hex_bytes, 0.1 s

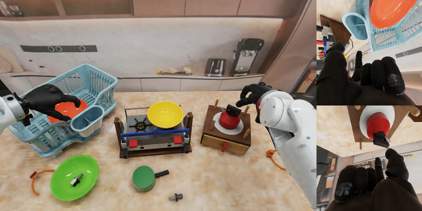R 314 469 477, -50 77 40, -63 -1 -77, 32, tips -8 -132 186, -8 -167 185, -10 -140 106, 3 -137 95, 18 -130 87. L -319 454 417, 52 86 0, 29 -17 94, 44, tips -15 128 185, -9 182 183, -15 141 92, 4 140 85, 17 139 82. Camera 692, -1 71 70, 100 1 0

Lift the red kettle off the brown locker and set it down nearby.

800800800800800800ABE8008008008008008008008008008008008008008008008A48127BB83E86A81AA128138147F980F7EB7F7800800800800800800800800800
